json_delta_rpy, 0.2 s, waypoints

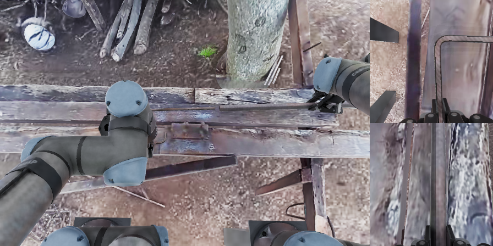R 432 -394 43, -2 29 -96, 100 5 0, 21. L 296 124 40, 3 -1 -100, 99 12 3, 9. Camera 72 6 758, 38 2 -93, 2 -100 -1

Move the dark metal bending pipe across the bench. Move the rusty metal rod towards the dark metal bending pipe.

{"right": {"position": {"x": -19.4, "y": -5.5, "z": -5.9}, "rotation": {"roll": 0.6, "pitch": -0.1, "yaw": -1.1}, "grip": 0.00}, "left": {"position": {"x": -2.7, "y": 23.1, "z": -1.9}, "rotation": {"roll": 0.5, "pitch": 0.5, "yaw": -2.0}, "grip": 0.00}}
